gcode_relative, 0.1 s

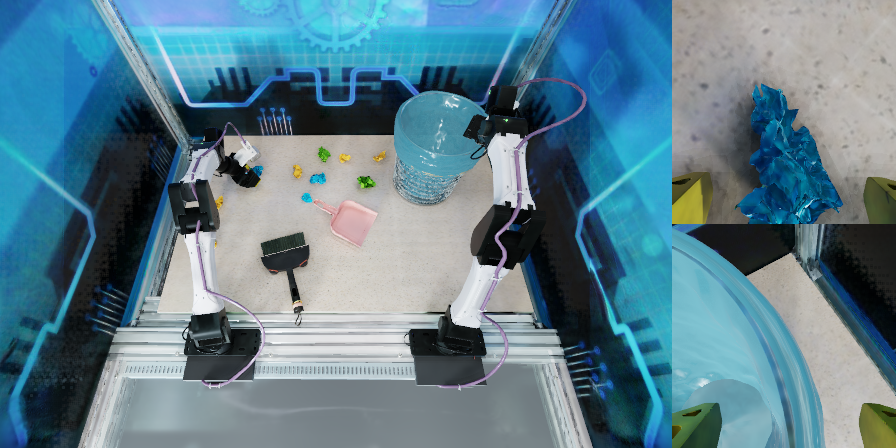R 517 -428 269, 62 -31 -72, -50 -87 -6, 58. L 578 300 19, 35 -44 -83, -77 -64 2, 66. Camera -171 -9 967, 50 1 -87, 0 -100 -1

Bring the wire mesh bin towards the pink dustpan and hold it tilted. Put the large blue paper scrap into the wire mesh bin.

T1 G91 G1 X0.6 Y-0.2 Z-0.1 A0.0 B0.0 C0.0 S57.9
T2 G91 G1 X0.6 Y-0.4 Z0.2 A0.0 B0.0 C0.0 S65.6
